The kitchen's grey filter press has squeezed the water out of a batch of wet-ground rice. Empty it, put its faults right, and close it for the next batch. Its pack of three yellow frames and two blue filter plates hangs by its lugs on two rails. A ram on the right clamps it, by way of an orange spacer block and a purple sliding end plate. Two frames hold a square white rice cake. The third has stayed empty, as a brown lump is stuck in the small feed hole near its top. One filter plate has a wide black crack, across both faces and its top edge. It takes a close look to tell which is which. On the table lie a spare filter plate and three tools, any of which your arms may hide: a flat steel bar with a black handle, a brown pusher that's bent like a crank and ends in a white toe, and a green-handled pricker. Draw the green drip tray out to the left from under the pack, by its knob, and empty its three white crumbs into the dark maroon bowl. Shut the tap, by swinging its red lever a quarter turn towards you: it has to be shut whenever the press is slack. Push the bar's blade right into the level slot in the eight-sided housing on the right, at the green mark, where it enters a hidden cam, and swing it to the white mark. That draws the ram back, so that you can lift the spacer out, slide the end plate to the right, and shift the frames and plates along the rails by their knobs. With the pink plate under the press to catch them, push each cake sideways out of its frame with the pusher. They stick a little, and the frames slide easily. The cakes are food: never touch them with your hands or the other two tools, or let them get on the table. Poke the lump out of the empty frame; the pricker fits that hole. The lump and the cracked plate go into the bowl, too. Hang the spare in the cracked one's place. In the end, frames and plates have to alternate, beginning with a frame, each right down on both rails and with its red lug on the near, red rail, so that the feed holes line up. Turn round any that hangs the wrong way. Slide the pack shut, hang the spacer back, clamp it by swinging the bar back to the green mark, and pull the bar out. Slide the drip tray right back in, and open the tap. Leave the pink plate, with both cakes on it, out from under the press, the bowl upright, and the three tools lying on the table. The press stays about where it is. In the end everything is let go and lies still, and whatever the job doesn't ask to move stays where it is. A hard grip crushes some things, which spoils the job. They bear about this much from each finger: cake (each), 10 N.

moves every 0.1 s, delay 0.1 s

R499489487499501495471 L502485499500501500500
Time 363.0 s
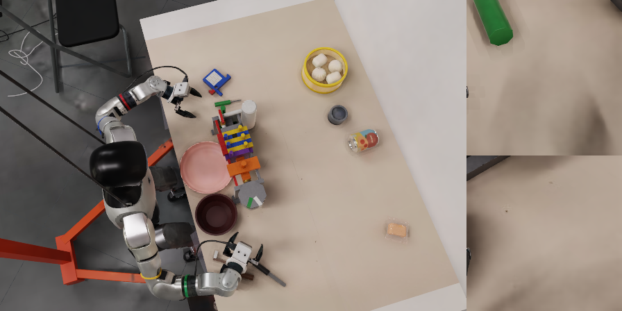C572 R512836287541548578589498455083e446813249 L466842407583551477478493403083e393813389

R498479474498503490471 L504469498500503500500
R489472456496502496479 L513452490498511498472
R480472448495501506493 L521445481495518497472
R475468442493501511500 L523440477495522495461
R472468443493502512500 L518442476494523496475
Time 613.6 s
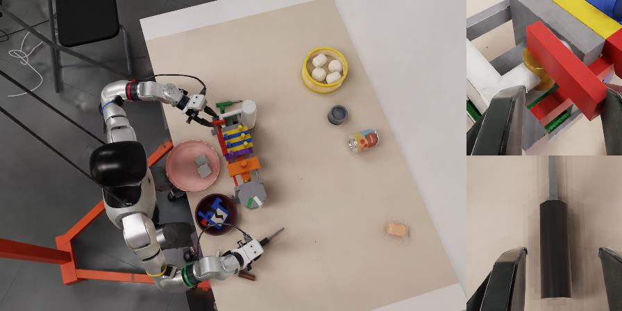C572 R520840280561569540553502415033e451816253 L483813381579544458454497411031e403798399

L507498519501520498500
L508500517501520499500
L509504514501522500500
L509507512501523502500
L509509510501518502500
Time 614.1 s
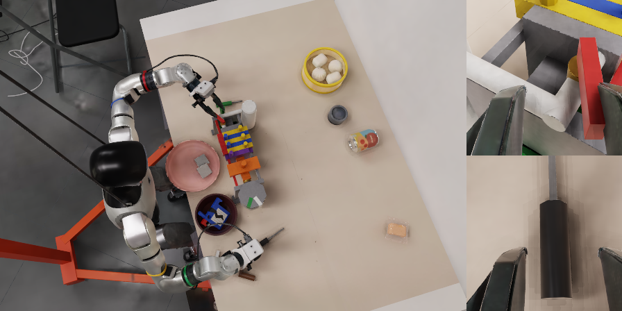C572 R520840280561569540553502415033e451816253 L488810387562540433427499432031e415796401

L510509510502512502500
L505509506502506502500
L503510506502501503500
L502507505502497502500
L503506504501497502500
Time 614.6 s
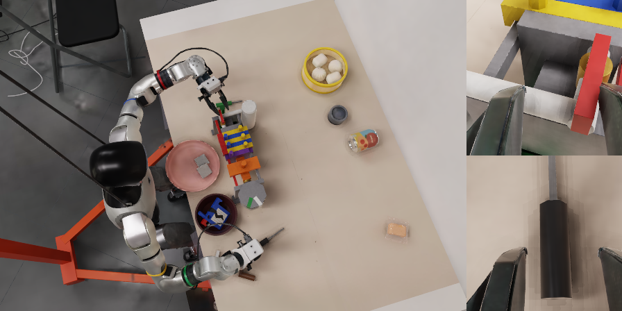C572 R520840280561569540553502415033e451816253 L490812388552541425418499443031e425797401

L503503503
L503502503
L503502502
L503501502
L503501503
L503502503
L503502503
L503502503
L499500502
L495498501
L493482503
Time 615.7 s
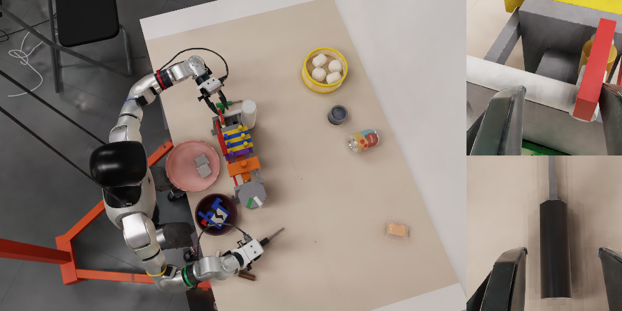C572 R520840280561569540553502415033e451816253 L489814390553544428420497440031e424796401

L493463503500501497500
L490456511499501497500
L485457517499501498500
L485465518
L488473515
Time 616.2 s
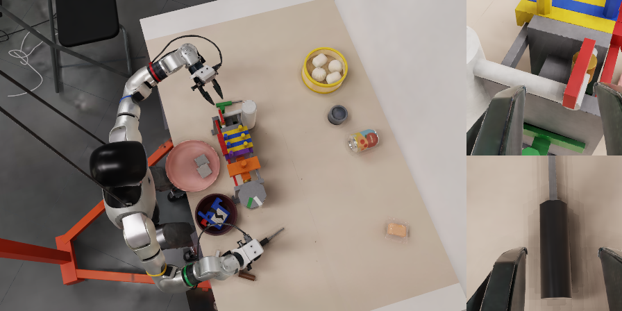C572 R520840280561569540553502415033e451816253 L484799396554544429420500439031e422790402

L493486507
L496495502
L499500498497502499500
L500498498
L500496498
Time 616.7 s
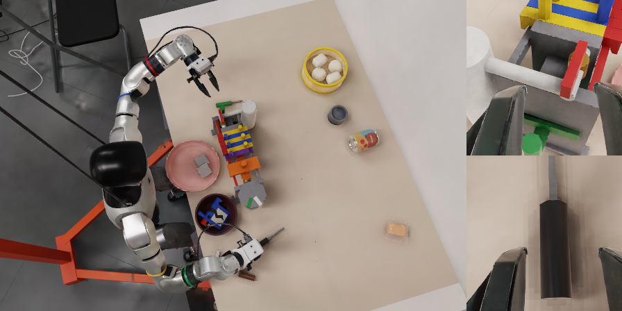C572 R520840280561569540553502415033e451816253 L482797398554544428420499439031e422785402

L500496498
L500496499
L500497499
hold
hold
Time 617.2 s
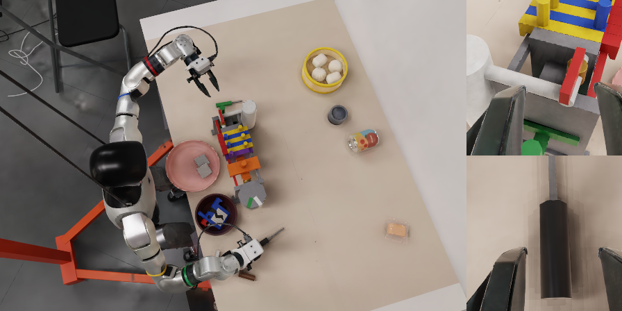C572 R520840280561569540553502415033e451816253 L482795398554542427420500440031e422785402

hold
hold
hold
hold
hold
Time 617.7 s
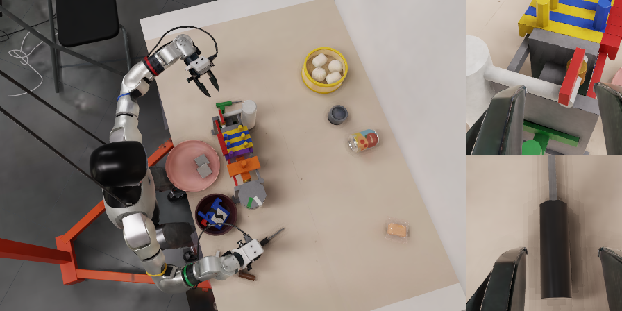C572 R520840280561569540553502415033e451816253 L482795398554542427420500440031e422785402

hold
hold
hold
hold
hold
